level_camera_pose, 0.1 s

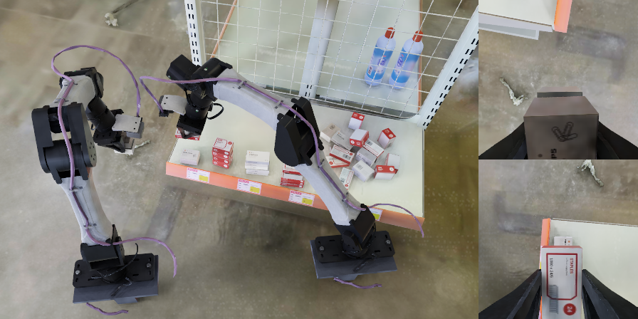R -144 898 706, -35 94 5, 16 1 99, 35. L -332 944 692, 26 97 -2, -6 0 -100, 37. Camera 1050, 0 83 56, 100 0 0
R464725426465594505516501599035 L417736423526597498494500400037

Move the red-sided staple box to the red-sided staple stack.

R476720425463592507516499599000 L430739425526597497493499400000
